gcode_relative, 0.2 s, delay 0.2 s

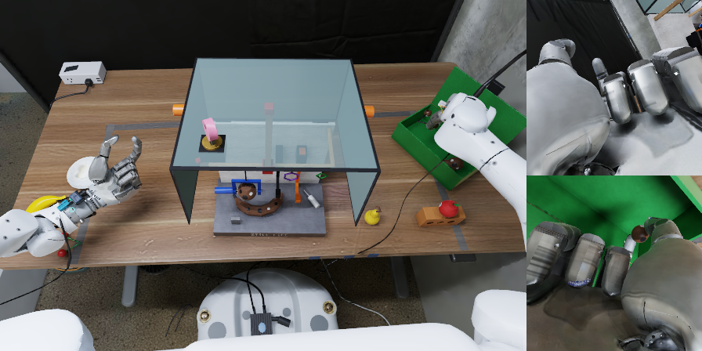R 624 -511 102, 0 4 -100, -47 88 4, 18, tips -59 -151 228, -58 -177 228, -28 -145 132, -7 -147 129, 13 -153 122. L 525 322 240, 30 -47 83, 24 -81 -54, 30, tips -67 148 218, -68 187 219, -33 152 123, -12 153 120, 8 160 113. Camera 33 31 868, 51 -3 -86, -7 -100 0

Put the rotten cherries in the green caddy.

T1 G91 G1 X1.9 Y-0.4 Z-19.6 A-0.2 B-0.2 C0.0 S0.0
T2 G91 G1 X0.0 Y0.0 Z0.0 A0.0 B0.0 C0.0 S31.4
